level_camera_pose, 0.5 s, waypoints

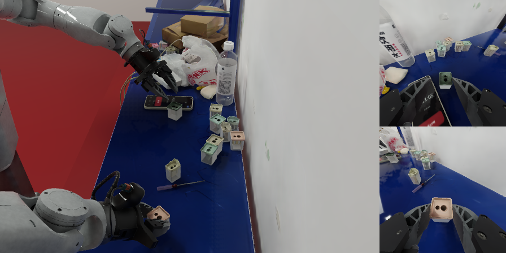R -68 596 440, 58 61 53, 68 -1 -73, 38. L -64 567 907, 67 62 -42, -53 1 -85, 47. Camera 645, 0 61 79, 100 0 0
R483649360558561553568499427038 L484642477567562458447501415047

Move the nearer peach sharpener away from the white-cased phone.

R483654360558562554568500427049 L484642477567562458447501415048
